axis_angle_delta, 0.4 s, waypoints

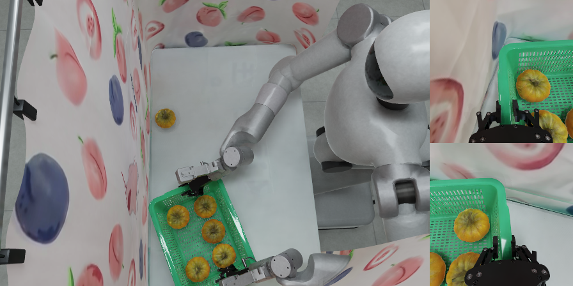R 531 123 98, 70 24 -67, 33 -94 0, 20. L 421 428 100, 71 24 -67, 33 -94 1, 20. Camera 438 336 1294, -1 -30 -95, -100 5 0

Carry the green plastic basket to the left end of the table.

right position: 0.0 -0.1 -0.5; rotation: 0.20 0.55 0.81 0.3; gripper: 3.8
left position: 0.0 0.0 -0.4; rotation: 0.28 0.01 0.96 0.6; gripper: 3.8
